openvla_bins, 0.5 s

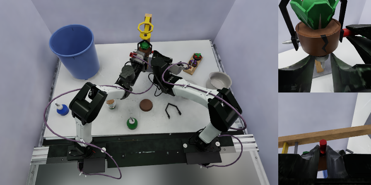R 89 -207 894, 17 -77 61, -4 61 79, 14. L 30 -201 938, 43 -86 28, 90 39 -18, 31. Camera 957, 0 -47 -88

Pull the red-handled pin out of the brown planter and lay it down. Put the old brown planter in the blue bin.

152 132 126 128 128 128 0 128 128 128 128 128 128 0
